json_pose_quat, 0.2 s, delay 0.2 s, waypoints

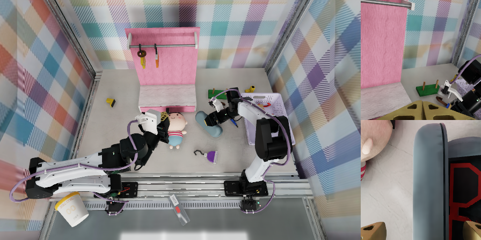R 327 -154 88, 11 62 -78, 58 -67 -46, 56. L 192 54 373, 90 -44 -3, -43 -89 16, 0. Camera -161 1 954, 50 0 -87, -1 -100 -1
{"right": {"position": [0.327, -0.154, 0.088], "rotation": [0.299, -0.902, -0.274, -0.149], "gripper": 0.056}, "left": {"position": [0.192, 0.054, 0.373], "rotation": [0.210, 0.710, -0.103, 0.664], "gripper": 0.000}}

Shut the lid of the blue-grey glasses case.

{"right": {"position": [0.332, -0.163, 0.097], "rotation": [0.118, -0.911, -0.320, -0.230]}, "left": {"rotation": [0.207, 0.710, -0.100, 0.665]}}
